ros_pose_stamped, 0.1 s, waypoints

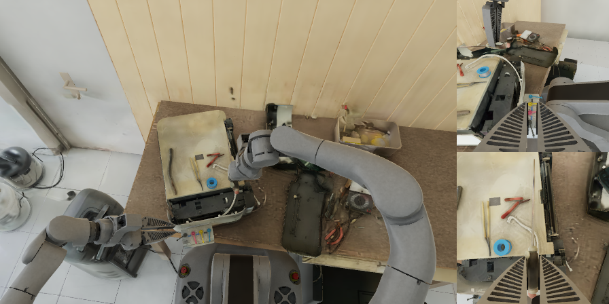R 531 42 236, 18 20 -96, 20 -97 -16, 18. L 337 243 229, 25 -74 -62, -96 -28 -4, 14. Camera 40 49 1277, 50 2 -87, 6 -100 1
right_pose: {position: {x: 0.5307, y: 0.0425, z: 0.2359}, orientation: {x: -0.987, y: -0.090, z: -0.100, w: 0.090}}
right_gripper: {position: 0.0182}
left_pose: {position: {x: 0.3367, y: 0.2428, z: 0.2295}, orientation: {x: 0.717, y: -0.545, z: 0.358, w: 0.246}}
left_gripper: {position: 0.0138}

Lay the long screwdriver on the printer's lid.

right_pose: {position: {x: 0.5285, y: 0.0556, z: 0.2317}, orientation: {x: -0.987, y: -0.095, z: -0.098, w: 0.091}}
right_gripper: {position: 0.0049}
left_pose: {position: {x: 0.3363, y: 0.2429, z: 0.2290}, orientation: {x: 0.716, y: -0.550, z: 0.355, w: 0.243}}
left_gripper: {position: 0.0143}
